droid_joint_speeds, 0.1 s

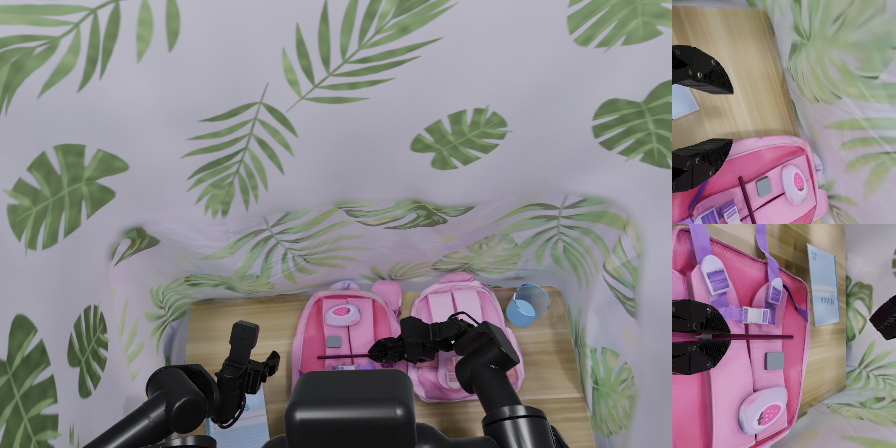R joints 0 -22 15 -79 18 -8 67, 331 -94 65, 4 77 -64, 100 -5 0, 5. L joints 1 62 -37 -132 75 36 44, 328 177 167, 54 -19 -82, -33 -94 0, 52. Camera -46 22 1474, 47 -3 -88, -8 -100 -1

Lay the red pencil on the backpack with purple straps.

[0.01, 0.00, -0.01, 0.00, -0.01, 0.00, 0.00, 1.00, 0.00, 0.00, 0.00, 0.00, 0.00, 0.00, 0.00, 0.50]
